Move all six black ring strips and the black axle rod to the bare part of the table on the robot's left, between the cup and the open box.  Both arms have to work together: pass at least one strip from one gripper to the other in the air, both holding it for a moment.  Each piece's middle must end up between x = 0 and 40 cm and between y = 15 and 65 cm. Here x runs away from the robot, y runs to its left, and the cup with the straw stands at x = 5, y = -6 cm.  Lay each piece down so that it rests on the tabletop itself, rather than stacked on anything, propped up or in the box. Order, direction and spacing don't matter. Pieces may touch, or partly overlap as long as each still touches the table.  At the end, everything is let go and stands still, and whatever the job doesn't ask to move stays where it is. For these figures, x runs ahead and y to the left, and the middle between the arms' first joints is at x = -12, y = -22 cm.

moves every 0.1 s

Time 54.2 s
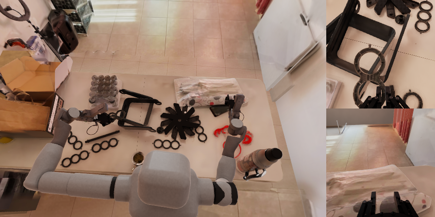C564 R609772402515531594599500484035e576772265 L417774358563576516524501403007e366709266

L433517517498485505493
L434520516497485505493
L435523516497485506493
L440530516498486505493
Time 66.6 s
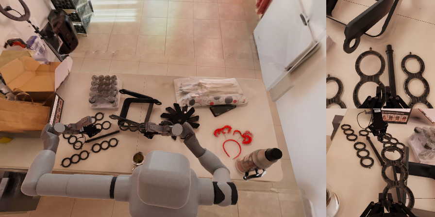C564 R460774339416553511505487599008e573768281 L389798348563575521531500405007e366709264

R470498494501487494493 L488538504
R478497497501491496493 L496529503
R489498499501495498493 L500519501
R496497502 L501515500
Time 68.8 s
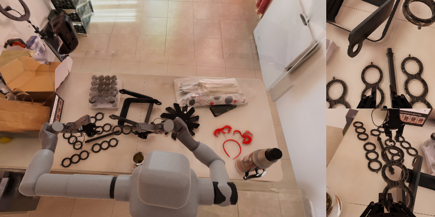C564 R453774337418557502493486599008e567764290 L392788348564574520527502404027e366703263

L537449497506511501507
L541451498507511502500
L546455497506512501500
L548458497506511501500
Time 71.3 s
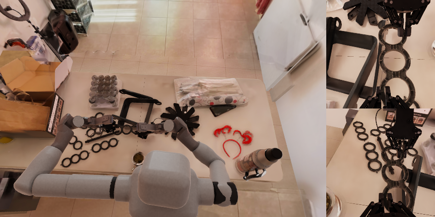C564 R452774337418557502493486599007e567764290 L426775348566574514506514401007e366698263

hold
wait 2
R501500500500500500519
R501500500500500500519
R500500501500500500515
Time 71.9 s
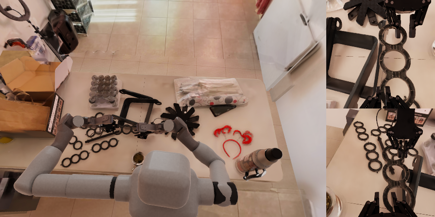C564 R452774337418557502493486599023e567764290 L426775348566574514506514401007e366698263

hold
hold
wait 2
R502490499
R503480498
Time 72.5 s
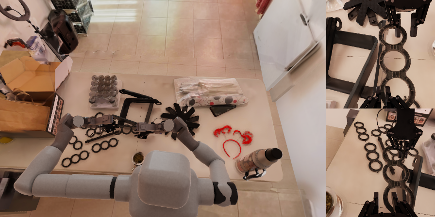C564 R453772337418557502493487599025e568764291 L426775348566574514506514401007e366697263

R512477500 L494507495499499500493
R521480503 L488513490499498500493
R529488507 L472513474497495500493
R531493508 L459508463496493500493
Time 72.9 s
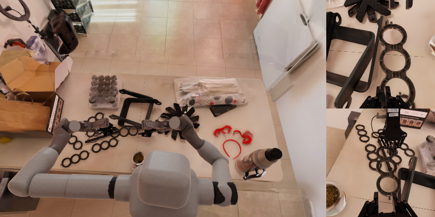C564 R461765338417556501492486599025e573762292 L419778342567572517511513401007e368688262

R527496508e525490500 L448512454494492502493
R521498506e523490501 L447514453494492501493
R513500505 L446517453494491501493
R505500502 L447519455495491501493e502494489
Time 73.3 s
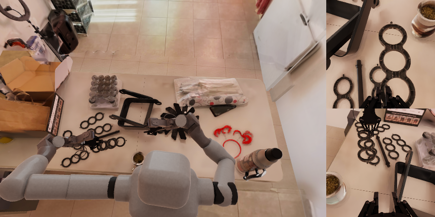C564 R468764340418557502493486599025e580759292 L399784323565574519522506403007e372675259

L450525456495491500493e497506491
L453529459495492499493
L466540471496494500493
Re506495503 L478548481498496500493
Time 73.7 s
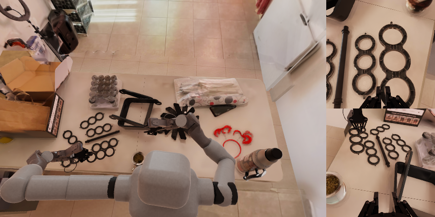C564 R468764340417556502493486599025e580759292 L383797309563574522532501405007e370681258

Re507494504 L493540490
L498531495
L500520499
L501515499
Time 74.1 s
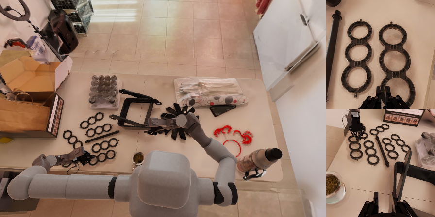C564 R468764340418557502493486599025e581758293 L382808308563574522533501405007e367691260

L500508499499500500514
L500503499499500500514
L500500500500500500511
hold
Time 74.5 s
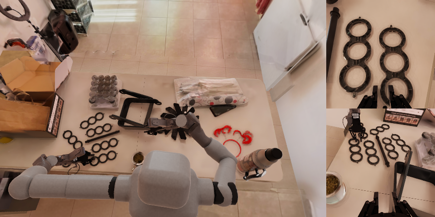C564 R468764340418557502493486599025e581758293 L382810307563574522533500406020e367692260

hold
hold
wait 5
R500500500500500500534 L500491499
R500500500500500500534 L500482499
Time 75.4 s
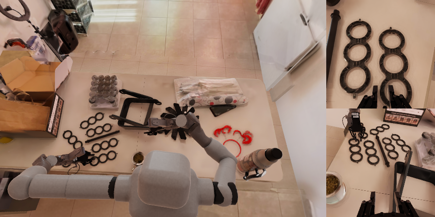C564 R468764340418557502493486599046e581758293 L383808307564574522533500405020e367690260

R500500500500500500522 L495470499500500501539
R500500500500500500505 L493462499500500500539
L487462499501500500526
L483467497501500501507
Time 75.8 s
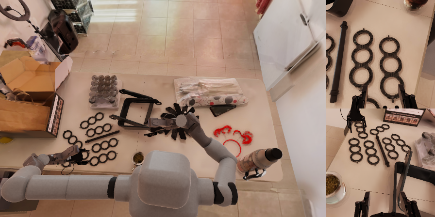C564 R468764340418557502493486599059e581758293 L379794306564574522533500405058e370680258

L484476496
L486482497
L492490498e501498492
L496496500e499501493
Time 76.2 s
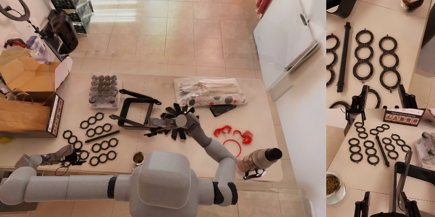C564 R468764340418557502493486599059e581758293 L375787305563574522532500405058e371676256

L499499501
hold
hold
hold
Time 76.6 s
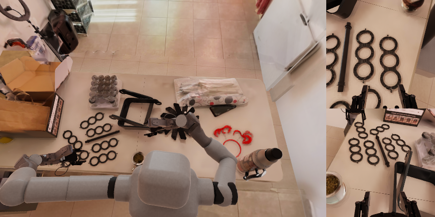C564 R468764340418557502493486599059e581758293 L375787305563574522533500405058e371676256

hold
hold
hold
hold
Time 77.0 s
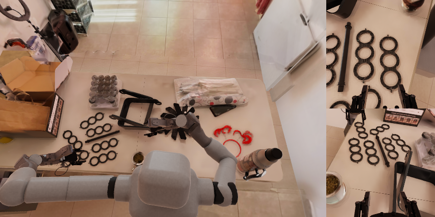C564 R468764340418557502493486599059e581758293 L375787305563574522533500406058e371676256

hold
hold
hold
hold
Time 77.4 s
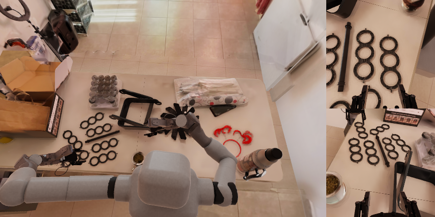C564 R468764340418557502493486599059e581758293 L375787305563574522533500406058e371676256

done
